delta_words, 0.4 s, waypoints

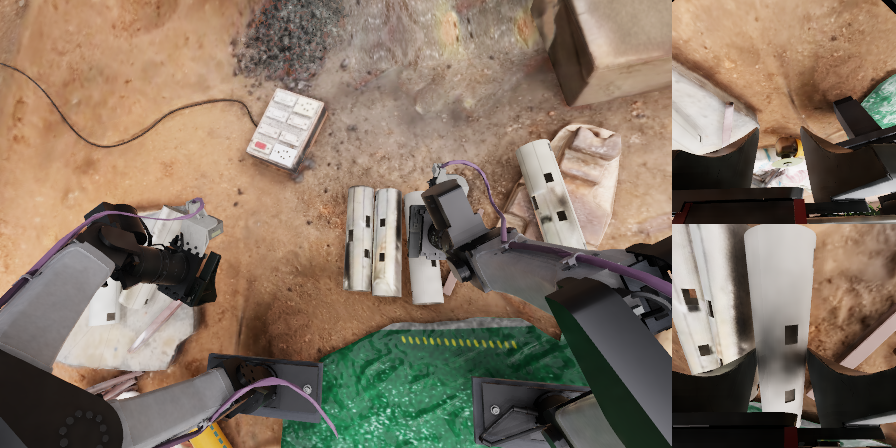R 59 683 126, -25 89 39, 96 27 1, 60. L -385 590 29, 12 99 1, 90 -10 -41, 53. Camera 742, -18 95 24, 98 19 0

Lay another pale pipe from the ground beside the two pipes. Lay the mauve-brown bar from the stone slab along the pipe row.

R left 7 up 18 away 5 tipaway 2 cw 6 tipleft 4 close 20 L left 124 down 12 near 61 tipnear 2 cw 16 tipleft 3 close 5
